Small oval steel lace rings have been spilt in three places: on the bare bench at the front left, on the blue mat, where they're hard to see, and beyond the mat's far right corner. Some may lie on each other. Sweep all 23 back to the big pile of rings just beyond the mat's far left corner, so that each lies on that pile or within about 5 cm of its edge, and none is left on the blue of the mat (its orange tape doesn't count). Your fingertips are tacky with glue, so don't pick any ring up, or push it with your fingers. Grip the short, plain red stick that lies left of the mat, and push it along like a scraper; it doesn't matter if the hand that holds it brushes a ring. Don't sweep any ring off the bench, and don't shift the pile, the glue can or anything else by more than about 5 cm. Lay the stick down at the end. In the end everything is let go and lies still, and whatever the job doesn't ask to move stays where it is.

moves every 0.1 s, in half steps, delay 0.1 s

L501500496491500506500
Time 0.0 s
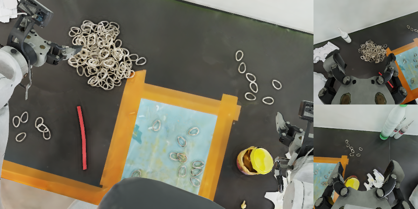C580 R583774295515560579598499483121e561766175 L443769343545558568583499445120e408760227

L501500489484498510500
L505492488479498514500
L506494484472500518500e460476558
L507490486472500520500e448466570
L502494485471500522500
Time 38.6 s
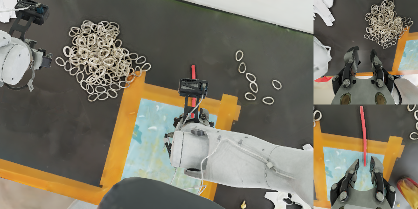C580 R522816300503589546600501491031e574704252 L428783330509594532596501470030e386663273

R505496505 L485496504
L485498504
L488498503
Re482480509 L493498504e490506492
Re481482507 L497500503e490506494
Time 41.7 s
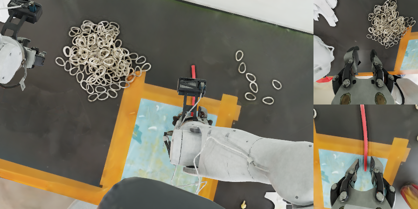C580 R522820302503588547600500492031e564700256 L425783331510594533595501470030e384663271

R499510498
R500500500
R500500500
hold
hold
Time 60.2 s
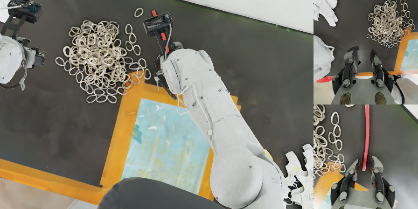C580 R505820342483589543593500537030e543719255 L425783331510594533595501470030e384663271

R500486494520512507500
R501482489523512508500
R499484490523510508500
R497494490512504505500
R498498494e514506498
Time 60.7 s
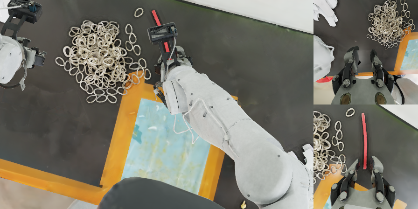C580 R505818341483579559596500528030e552715256 L425783331510594533595501470030e384663271

R501496502e508506498
hold
R499504496
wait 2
R498508499
R498512499500502500500
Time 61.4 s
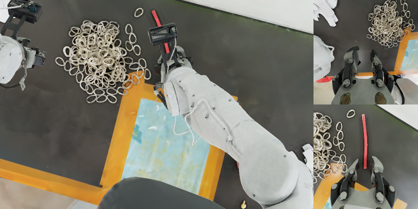C580 R506817341483578560596500528030e553716256 L425783331510594533595501470030e384663271

R498508499
R496506499
R499506502
R498506501
R498506501
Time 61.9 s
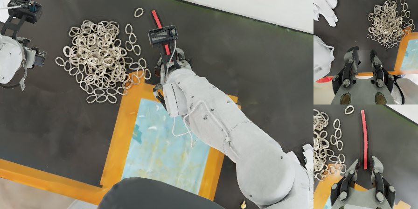C580 R506819340483579560596500526030e552717255 L425783331510594533595501470030e384663271

R498508501
R500500500
R500500500
hold
R500498500
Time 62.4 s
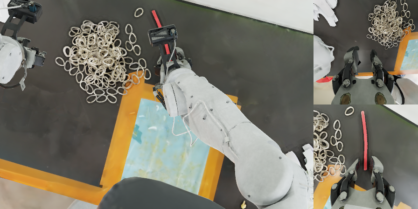C580 R505819341483578560596500527030e552718255 L425783331510594533595501470030e384663271

hold
R500496500
R499494498
R500494500
R503494503
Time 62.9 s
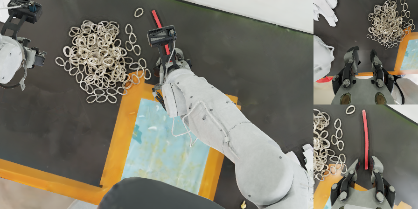C580 R505819340483579559596500527030e552717255 L425783331510594533595501470030e384663271

R503494505
R503494505
R503494505
R503494505
R501496504
hold
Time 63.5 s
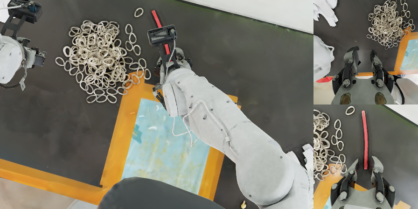C580 R505819341483578560596500527030e552717255 L425783331510594533595501470030e384663271

hold
R501500502502500499495
R500500500500500500495
R500500500500500500492
R500500500500500500492
R500500500500500500492
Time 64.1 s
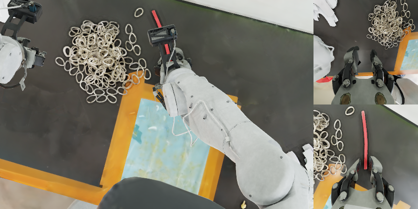C580 R505819341483578560596500527021e552717255 L425783331510594533595501470030e384663271

R500500500500500500492
R500500500500500500492
R500500500500500500493
R500500500500500500495
R500500500500500500495
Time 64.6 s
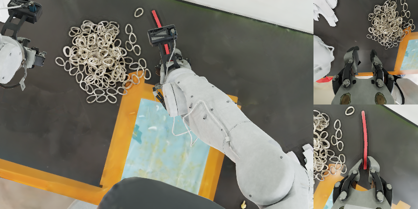C580 R505819341483578560596500527008e552717255 L425783331510594533595501470030e384663271

R500500500500500500495
R500500500500500500495
hold
hold
hold
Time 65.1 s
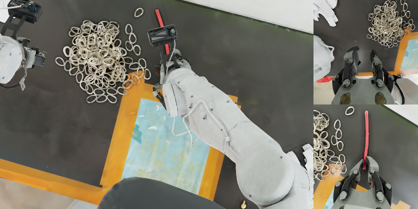C580 R505819341483578560596500527006e552717255 L425783331510594533595501470030e384663271

R489496513500500500506
R480492526500498500500
R480496518
R485500512
R487502512
R485502512500498500500
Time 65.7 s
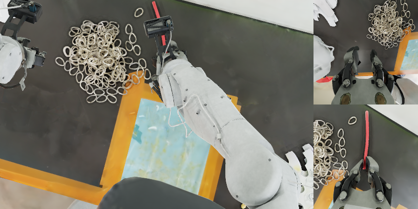C580 R502816347483578560596500527006e546719255 L425783331510594533595501470030e384663271

R486504510
R489504507e490520492
R492510500e494522491
R492518494
R498516494
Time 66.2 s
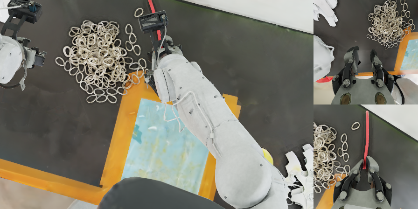C580 R500817349483578560596500528006e542723253 L425783331510594533595501470030e384663271

R494512493
R492512494
R493510496
R495506495
R497506495
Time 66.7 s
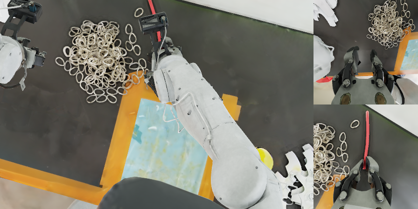C580 R499818349482578560596500528006e541724253 L425783331510594533595501470030e384663271

R498504494
R499504496
R499504496
hold
hold
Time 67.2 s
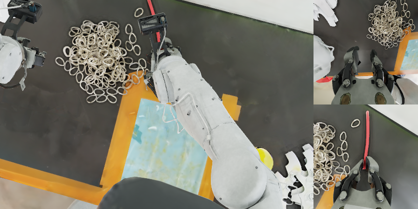C580 R499819348482578560596500528006e541724253 L425783331510594533595501470030e384663271

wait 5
R500502500500492500500
R498502501500488500500
R495502497498482499500
R493502496498478499500
R483502490498476499500
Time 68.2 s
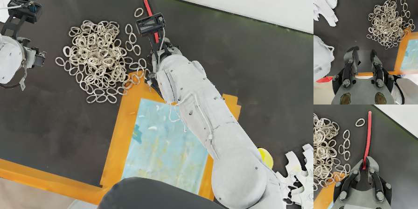C580 R498819348475578557591500540005e541724253 L425783331510594533595501470030e384663271

R471502485498474499500
R464502481498484501500
R464502483
R469502483
R473502484498500501500
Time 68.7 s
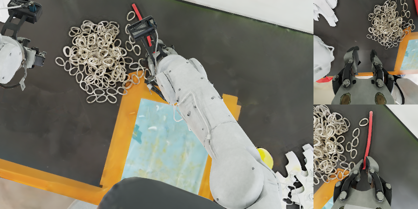C580 R493819346470579554587499550005e541724253 L425783331510594533595501470030e384663271

R494502493e505510497
R509502502e509514496
R521502509
R519502508
R516502504
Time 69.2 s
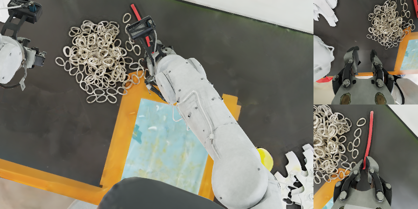C580 R493819346469579553586500550005e541725252 L425783331510594533595501470030e384663271

R516502504
R518504506
R518504506498502499506
R516504504
R514504505500500500506
